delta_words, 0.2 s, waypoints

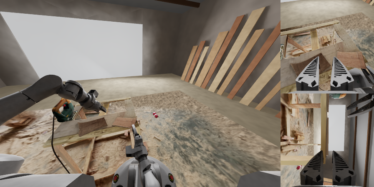R -64 593 483, -31 2 95, 0 -100 2, 40. L -337 446 538, 3 85 53, 100 0 -6, 59. Base. Camera 1338, 0 46 89, 100 0 0

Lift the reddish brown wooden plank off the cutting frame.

R left 1 away 2 tipaway 0 open 1 L right 0 tipaway 0 close 1 B500500500
